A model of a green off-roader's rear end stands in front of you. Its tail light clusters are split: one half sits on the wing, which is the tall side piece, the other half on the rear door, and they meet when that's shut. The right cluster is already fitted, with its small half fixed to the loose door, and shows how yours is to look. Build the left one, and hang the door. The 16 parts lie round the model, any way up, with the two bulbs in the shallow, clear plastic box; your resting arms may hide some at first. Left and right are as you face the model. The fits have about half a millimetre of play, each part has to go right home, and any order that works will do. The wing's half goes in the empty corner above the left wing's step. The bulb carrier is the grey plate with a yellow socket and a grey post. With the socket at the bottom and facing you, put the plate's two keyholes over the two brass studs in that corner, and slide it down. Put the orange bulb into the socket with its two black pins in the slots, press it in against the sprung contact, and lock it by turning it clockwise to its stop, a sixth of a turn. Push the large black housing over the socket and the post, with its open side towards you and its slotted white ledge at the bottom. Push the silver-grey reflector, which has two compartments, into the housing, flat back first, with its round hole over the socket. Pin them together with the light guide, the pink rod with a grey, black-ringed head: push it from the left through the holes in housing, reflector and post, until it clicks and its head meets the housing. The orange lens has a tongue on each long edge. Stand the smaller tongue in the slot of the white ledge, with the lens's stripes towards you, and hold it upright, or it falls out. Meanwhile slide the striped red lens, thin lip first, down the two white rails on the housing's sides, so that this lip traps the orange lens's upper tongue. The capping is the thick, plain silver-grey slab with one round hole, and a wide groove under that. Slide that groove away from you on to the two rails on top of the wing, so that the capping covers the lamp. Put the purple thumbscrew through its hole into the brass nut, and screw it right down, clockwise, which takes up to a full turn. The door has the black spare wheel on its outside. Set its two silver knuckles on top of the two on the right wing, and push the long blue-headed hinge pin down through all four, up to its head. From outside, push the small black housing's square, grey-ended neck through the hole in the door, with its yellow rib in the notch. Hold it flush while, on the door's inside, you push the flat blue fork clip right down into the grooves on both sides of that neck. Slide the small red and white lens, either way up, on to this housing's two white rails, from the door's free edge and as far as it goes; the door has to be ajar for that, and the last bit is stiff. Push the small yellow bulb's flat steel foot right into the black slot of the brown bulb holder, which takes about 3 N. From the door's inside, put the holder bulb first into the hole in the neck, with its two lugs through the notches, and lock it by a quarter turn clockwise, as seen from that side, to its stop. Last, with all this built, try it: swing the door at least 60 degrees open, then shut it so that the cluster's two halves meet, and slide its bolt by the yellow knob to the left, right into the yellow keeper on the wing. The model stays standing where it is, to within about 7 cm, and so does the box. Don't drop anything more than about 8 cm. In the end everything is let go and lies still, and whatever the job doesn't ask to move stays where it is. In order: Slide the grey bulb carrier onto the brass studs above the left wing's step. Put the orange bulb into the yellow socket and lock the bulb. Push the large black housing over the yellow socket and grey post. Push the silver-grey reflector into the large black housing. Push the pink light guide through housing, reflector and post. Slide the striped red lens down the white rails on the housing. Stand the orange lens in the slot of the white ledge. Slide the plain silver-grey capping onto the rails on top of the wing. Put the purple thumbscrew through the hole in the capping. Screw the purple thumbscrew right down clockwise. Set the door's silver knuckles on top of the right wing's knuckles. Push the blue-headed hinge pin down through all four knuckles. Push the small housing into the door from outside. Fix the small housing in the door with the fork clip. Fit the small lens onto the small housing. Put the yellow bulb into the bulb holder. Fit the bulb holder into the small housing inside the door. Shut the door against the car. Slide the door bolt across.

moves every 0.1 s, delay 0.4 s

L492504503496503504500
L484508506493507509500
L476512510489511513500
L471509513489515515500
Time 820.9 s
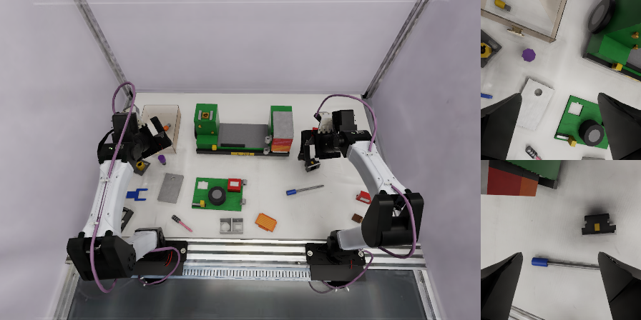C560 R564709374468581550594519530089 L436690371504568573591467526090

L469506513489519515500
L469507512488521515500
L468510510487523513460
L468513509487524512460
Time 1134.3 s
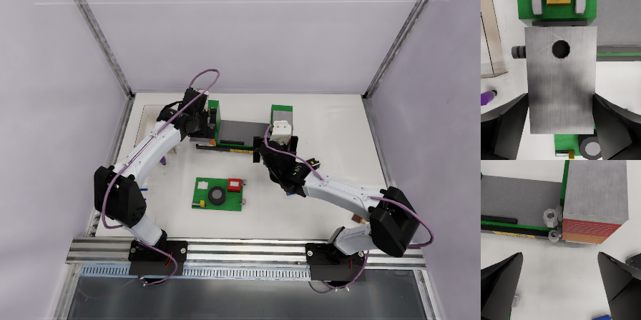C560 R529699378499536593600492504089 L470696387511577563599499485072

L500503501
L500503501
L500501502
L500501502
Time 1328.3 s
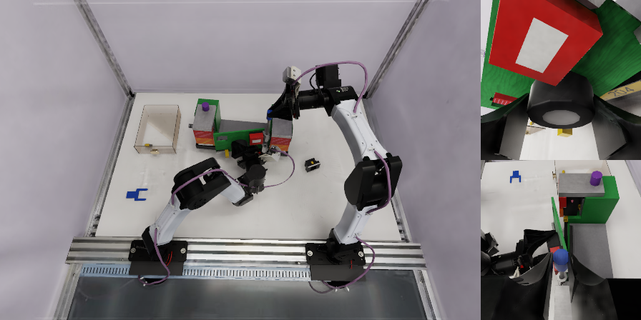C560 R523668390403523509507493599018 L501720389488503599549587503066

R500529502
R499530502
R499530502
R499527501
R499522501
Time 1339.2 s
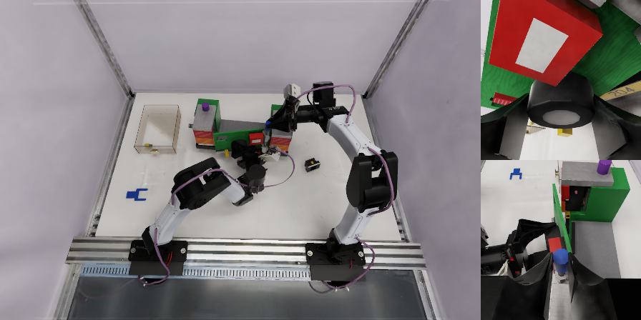C560 R523682390401515506505490599018 L501720389488503599549587503066

hold
hold
hold
R500500500
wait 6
R500500500500500500514
R500500500500500500509
R500500500500500500508
hold
R502498503
R502498503
R502498502
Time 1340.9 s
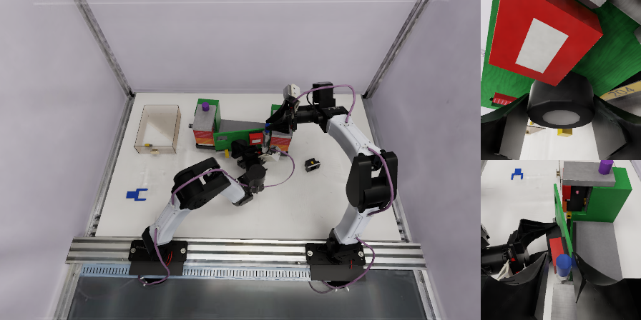C560 R523683389401515505504491600027 L501720389488503599549587503066

R501498502
R500498502
R500498501
R500498502
R500498502
R500498501
R501498501
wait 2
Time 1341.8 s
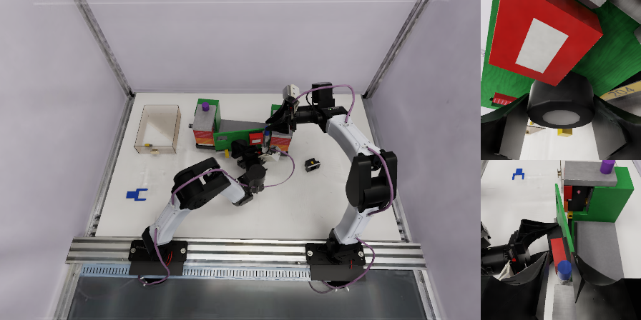C560 R523683389401515505504491600026 L501720389488503599549587503066

hold
R507495500
R513490499
R518487499 L501500504500504501490
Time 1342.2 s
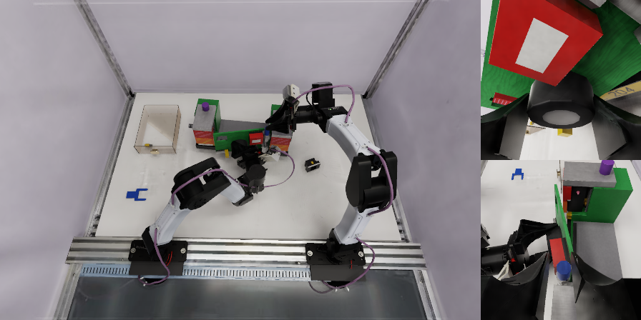C560 R523683389401515505504491600026 L501720389488503599549587503066

R519484498 L501500507500508501490
R516485496 L501500508500511501490
R509491494497498501500 L501500511500513501490
R505495493496498501500 L502499511500514502490
R502497494496498501500 L502499511500514502490
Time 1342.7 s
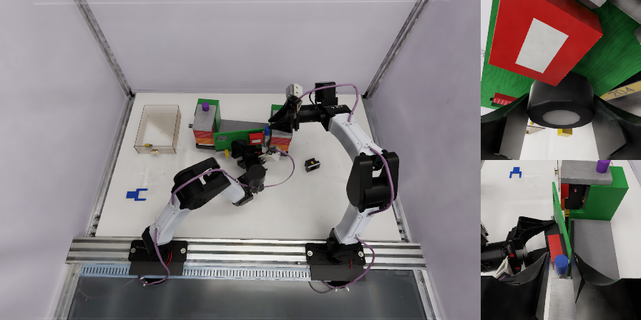C560 R526681390401515506505489599026 L501720389489503599549587503066

R501499496497499501500 L502500510500513502490
R501498498 L502500509500512502490
R501497499 L502500508499511502490
R501498499 L503500508499511501490
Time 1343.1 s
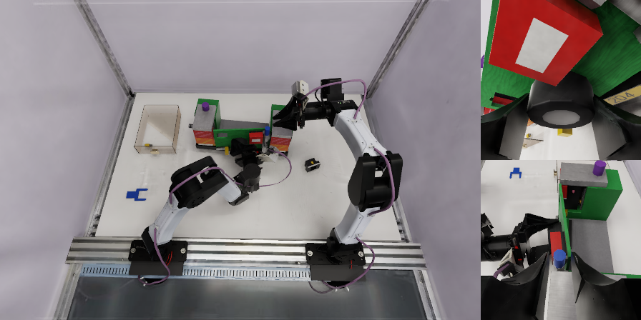C560 R529678390401515506504488599026 L501720392499503600549587498066

R501498499 L502500506499508501490
L502500504500506501490
L501500503500504502490
L501500502500503502490
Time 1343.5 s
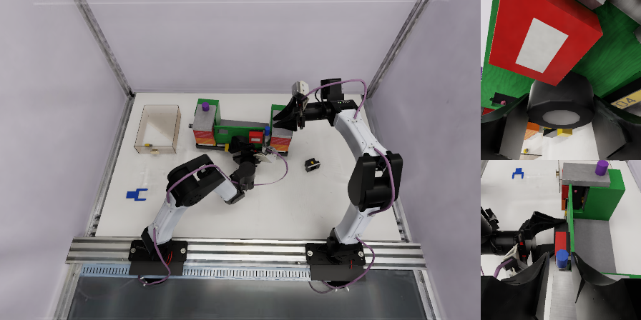C560 R529678389401515505504489599026 L501720394509503600549587493066

L501500502500503502490
L501500502500503502490
L501500502500503502490
hold
